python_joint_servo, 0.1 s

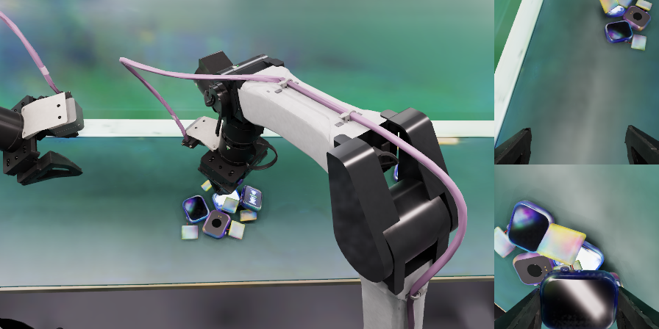R joints 30 118 91 -62 -7 -21, 329 -20 78, -5 10 -99, 77 -63 -10, 50. L joints 17 104 81 -69 37 94, 342 231 150, 15 -59 -79, -97 -24 -1, 67. Camera -7 2 715, 50 -7 -86, -4 -100 6
right.servo_j([0.522, 2.057, 1.584, -1.089, -0.116, -0.366])
right.gripper.move(0.050)
left.servo_j([0.301, 1.821, 1.415, -1.202, 0.654, 1.647])
left.gripper.move(0.067)

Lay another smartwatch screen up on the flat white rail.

right.servo_j([0.517, 2.048, 1.592, -1.092, -0.118, -0.371])
right.gripper.move(0.040)
left.gripper.move(0.068)
